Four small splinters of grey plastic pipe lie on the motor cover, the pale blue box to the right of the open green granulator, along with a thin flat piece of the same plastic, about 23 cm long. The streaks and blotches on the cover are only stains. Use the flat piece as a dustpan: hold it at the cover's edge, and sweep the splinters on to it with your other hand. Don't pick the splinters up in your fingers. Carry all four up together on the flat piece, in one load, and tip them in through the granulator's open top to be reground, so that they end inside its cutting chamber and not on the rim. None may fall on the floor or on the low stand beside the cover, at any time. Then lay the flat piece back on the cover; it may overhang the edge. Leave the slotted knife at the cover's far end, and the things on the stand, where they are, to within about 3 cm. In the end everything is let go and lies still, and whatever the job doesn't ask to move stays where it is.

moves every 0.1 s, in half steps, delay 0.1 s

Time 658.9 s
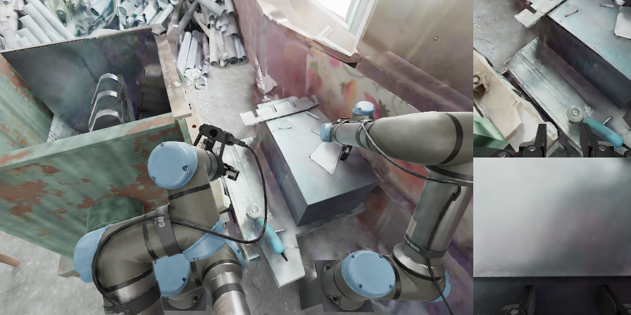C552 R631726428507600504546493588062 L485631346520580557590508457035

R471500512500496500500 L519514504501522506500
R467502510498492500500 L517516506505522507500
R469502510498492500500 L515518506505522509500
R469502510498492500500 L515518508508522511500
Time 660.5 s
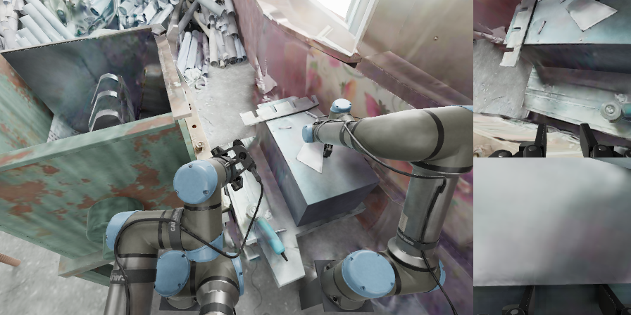C552 R609727434507600504530494595062 L493641354522573564549549428035

R468502504498492500500 L504516516515516520500
R466502505500492500500 L504514518513516520500
R466502505500492500500 L506516517513514520500
R468502504500492500500 L506514517513512520500
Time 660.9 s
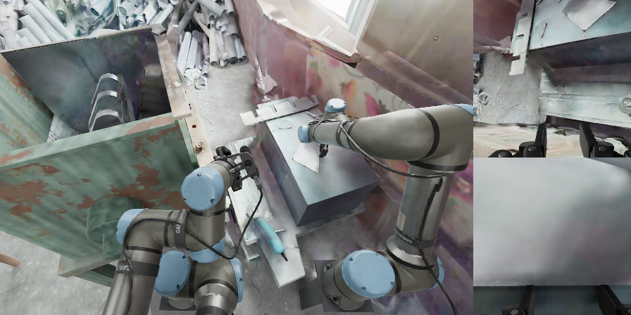C552 R604727435507600504525494597062 L493643357520570569535561429035

R468504504500492500500 L506516517513512518500
R500500500500500500500 L500500500500500500500
R500500500 L500500500500500500500
R527500494 L499496496
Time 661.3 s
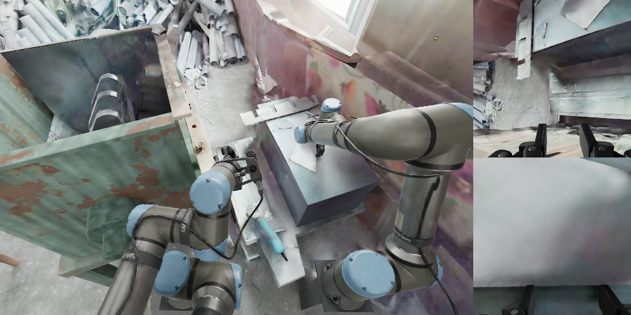C552 R601727435507600504522494597062 L494645359518568572528566430035

R520500497 L503504504503504506500
R508500499
hold
hold
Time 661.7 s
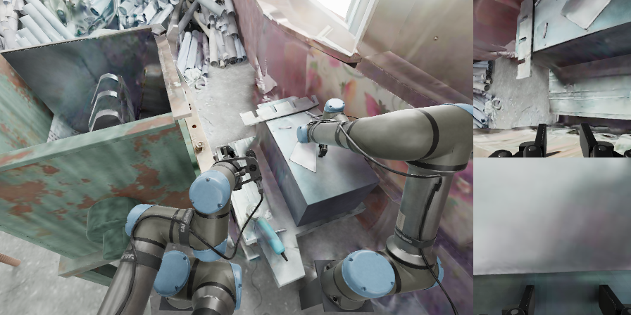C552 R604727435507600504524494597062 L494645359517567572527567431035

hold
R499490508
R498474527500494500500
R497466535500494500500
R497476525
R499494506
